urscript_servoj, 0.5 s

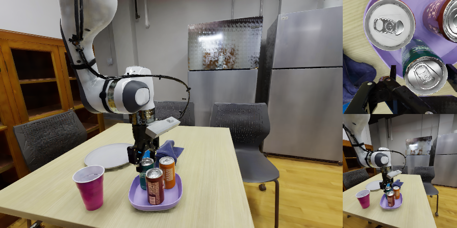R joints -11 24 1 -136 -3 160 -79, 490 -84 92, 0 0 -100, -94 34 0, 72. Camera -16 -301 427, 94 22 -26, 21 -98 -4
servoj([-0.1946, 0.4113, 0.0150, -2.3822, -0.0488, 2.7945, -1.3801])
rq_move(46)

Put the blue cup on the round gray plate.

servoj([-0.0241, 0.3031, -0.0572, -2.2955, -0.2727, 2.5459, -1.1689])
rq_move(47)
